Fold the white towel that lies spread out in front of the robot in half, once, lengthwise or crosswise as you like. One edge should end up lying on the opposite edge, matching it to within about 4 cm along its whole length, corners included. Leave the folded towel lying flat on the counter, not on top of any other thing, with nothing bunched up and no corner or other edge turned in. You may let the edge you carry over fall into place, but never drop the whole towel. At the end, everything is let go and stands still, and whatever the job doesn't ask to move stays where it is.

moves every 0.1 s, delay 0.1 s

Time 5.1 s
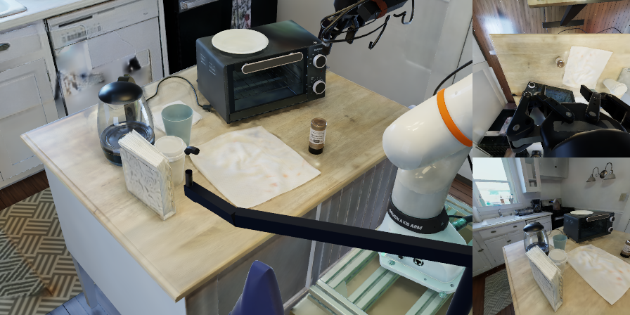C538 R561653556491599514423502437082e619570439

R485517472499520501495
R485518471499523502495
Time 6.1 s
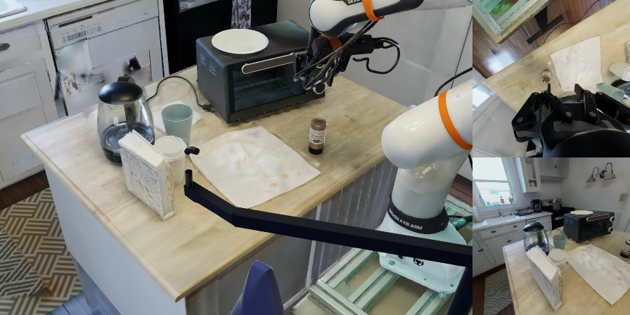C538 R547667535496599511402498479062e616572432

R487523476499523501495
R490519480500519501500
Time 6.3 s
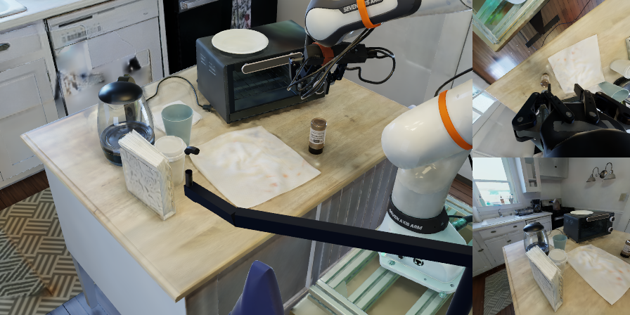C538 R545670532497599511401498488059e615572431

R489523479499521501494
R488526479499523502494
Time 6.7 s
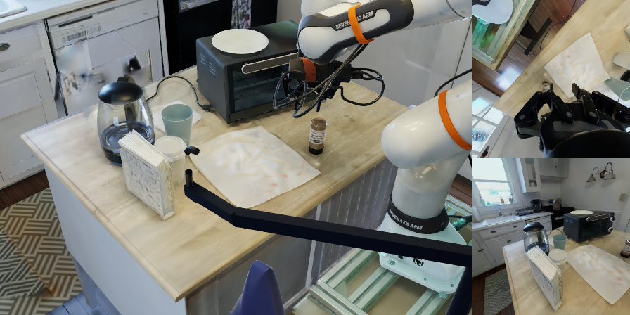C538 R541677525498599510400497508051e613572430

R486531481498523501495
R488527485498519501500
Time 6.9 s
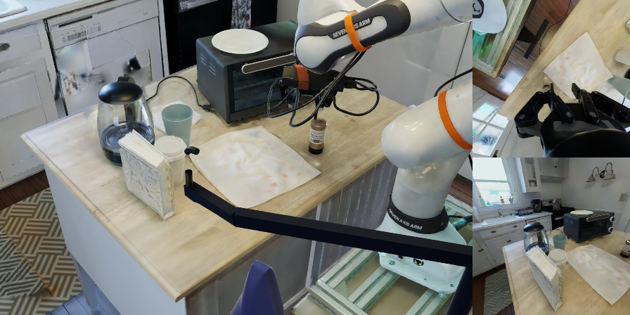C538 R539680522499600510401497517048e612572430

R487531484497521500500
R486534483497523501500
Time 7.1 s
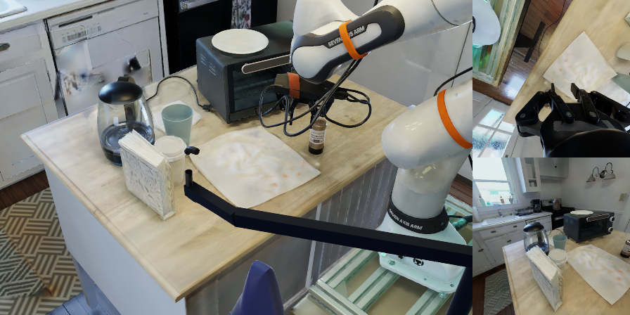C538 R538685519499600509404497526046e610571430

R488529486497519501500
R488534485497520501500
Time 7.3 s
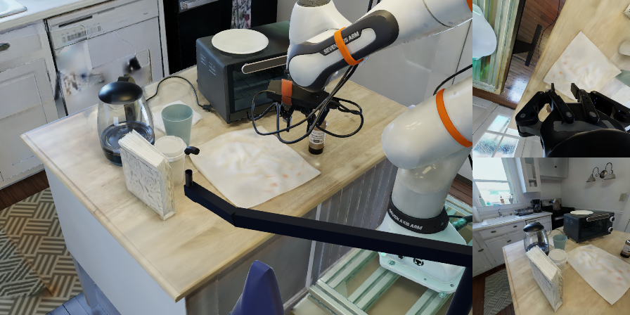C538 R536689516500600508407497536046e608570432

R488538485496523501500
R490532488497519501500
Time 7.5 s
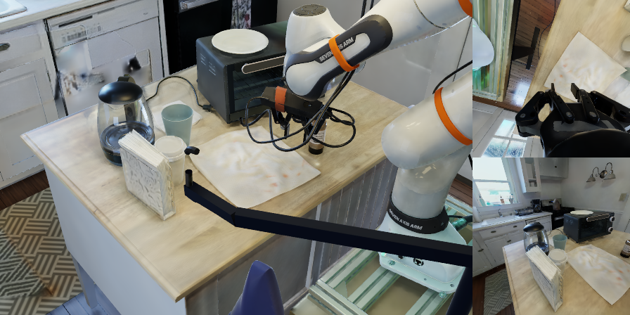C538 R534693514500600507410497544046e606569434

R490537489496521500500
R490540490496523501500
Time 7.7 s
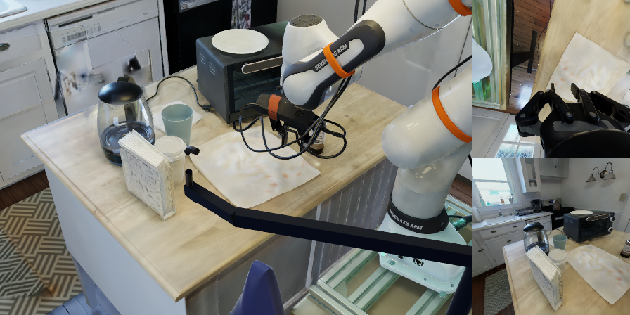C538 R533698511500600506415497553046e602568437

R492534492496519500500
R493538493496519500500
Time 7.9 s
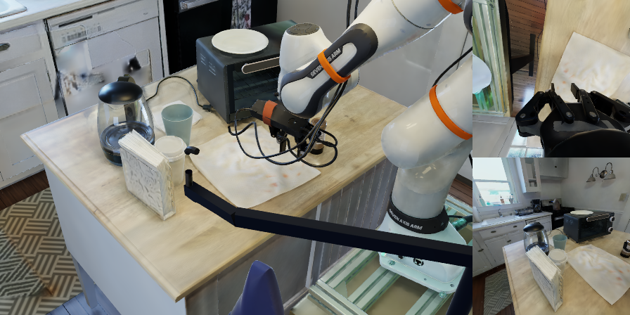C538 R532703510500600505421497561046e599567440

R493537494496519501500
R493536495496520501500
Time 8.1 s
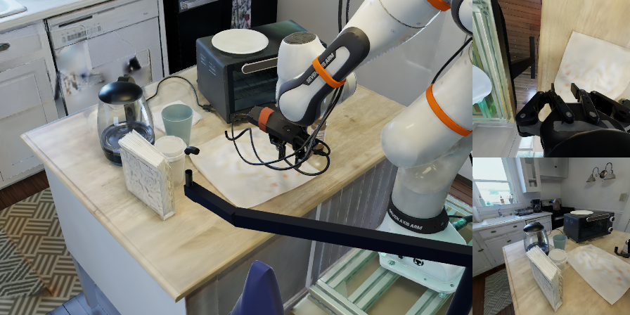C538 R531707509501600504426498567046e595566445

R494528496496515501500
R495525497497511501500
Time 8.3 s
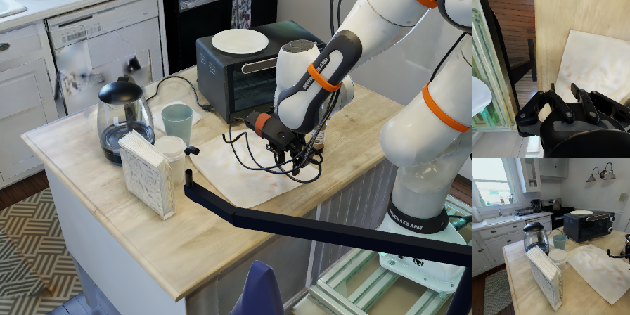C538 R531712508501600503432498573046e591565450

R495521499498509501500
R495519500498508500500
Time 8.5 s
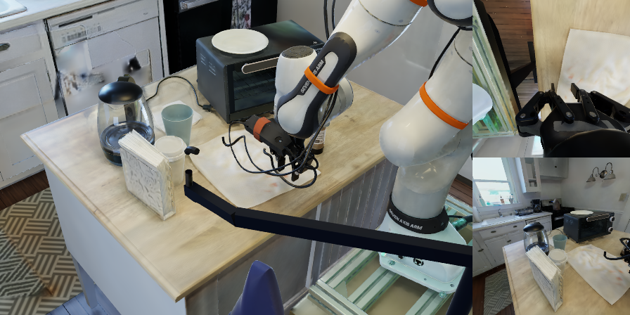C538 R531715507500600502436499576046e588565454

R496518500498507500500
R496516501498505500500
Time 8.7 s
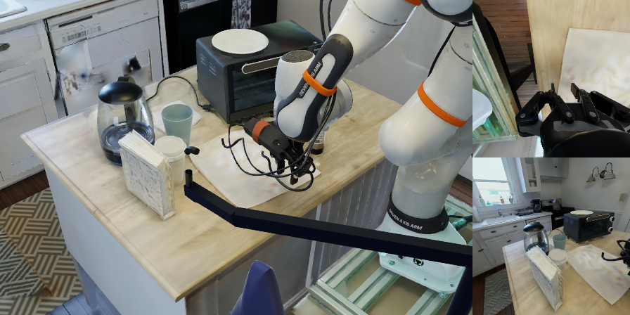C538 R530717507500600501438499579046e586565457

R496514501499504500500
R495513501499504500500
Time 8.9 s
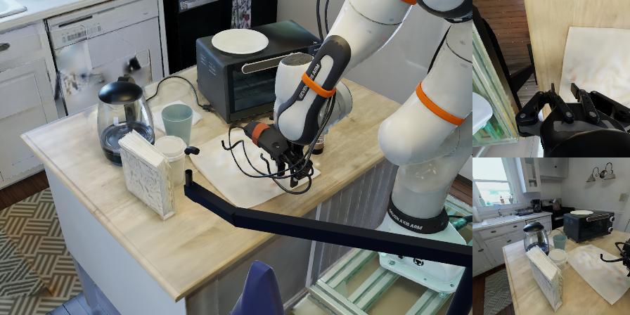C538 R531719507500600501440499580046e584565459

R495513501499504500500
R495511502499504500500
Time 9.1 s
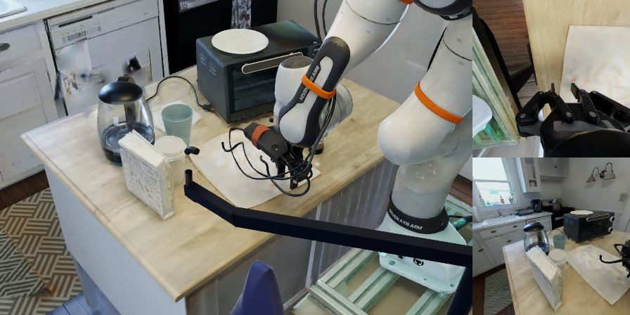C538 R531721507500600501441499581046e583565462

R495508502499503500500
R495505502
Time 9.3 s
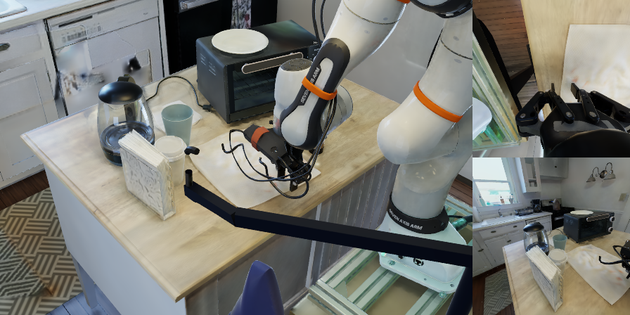C538 R531722506500600501442499582046e582565463

R495503502
R495502503
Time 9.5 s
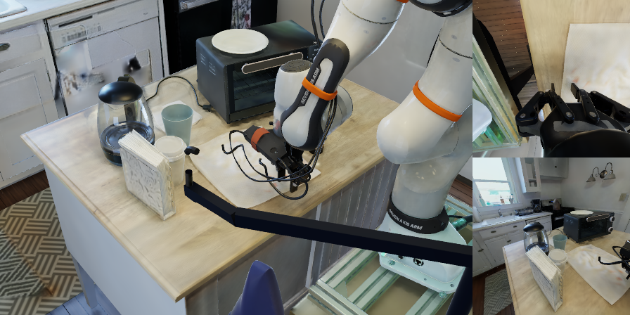C538 R531723506500600501443500582046e582565465

R495502503
R496502502
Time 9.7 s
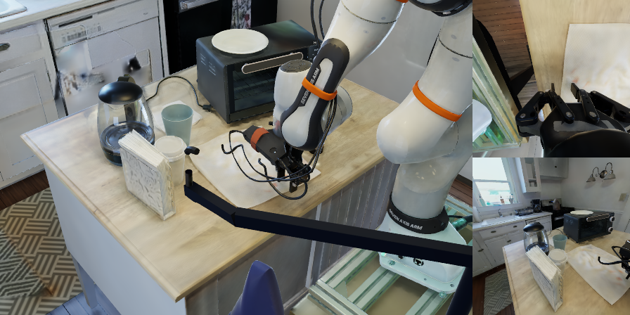C538 R530723507500600501443500582046e582565465

R497502501
R498501500
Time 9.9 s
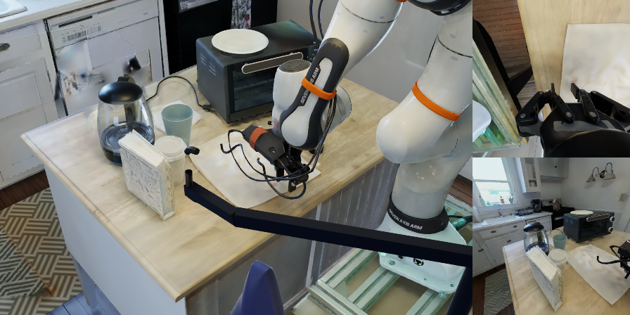C538 R530723507500600500443500582046e581566466

hold
hold
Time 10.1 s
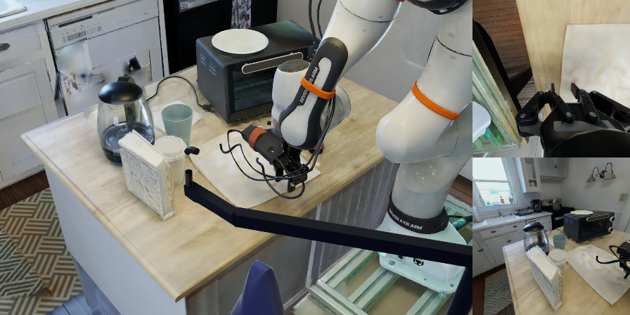C538 R529724507500600500444500583046e581566467

hold
hold
